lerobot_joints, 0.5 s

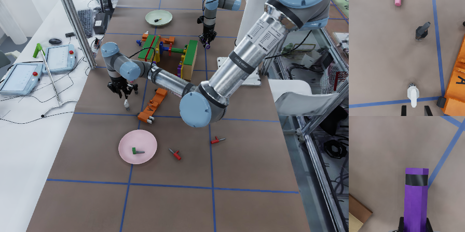R joints 10 -81 122 -86 96 144, 202 -215 55, 0 0 -100, -89 -46 0, 31. L joints -60 -130 -72 -98 -129 55, 688 353 132, 1 -1 -100, -99 10 -1, 29. Camera 377 1112 1026, 3 -58 -82, -100 -4 0
{"right_j1.pos": 10.3, "right_j2.pos": -81.3, "right_j3.pos": 121.7, "right_j4.pos": -86.4, "right_j5.pos": 96.4, "right_j6.pos": 144.1, "right_grip.pos": 36, "left_j1.pos": -59.8, "left_j2.pos": -129.8, "left_j3.pos": -71.9, "left_j4.pos": -97.9, "left_j5.pos": -128.6, "left_j6.pos": 54.7, "left_grip.pos": 33}

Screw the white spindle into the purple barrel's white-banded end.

{"right_j1.pos": 10.3, "right_j2.pos": -81.3, "right_j3.pos": 121.7, "right_j4.pos": -86.4, "right_j5.pos": 96.4, "right_j6.pos": 144.1, "right_grip.pos": 0, "left_j1.pos": -58.2, "left_j2.pos": -130.0, "left_j3.pos": -68.3, "left_j4.pos": -102.2, "left_j5.pos": -127.8, "left_j6.pos": 53.1, "left_grip.pos": 34}
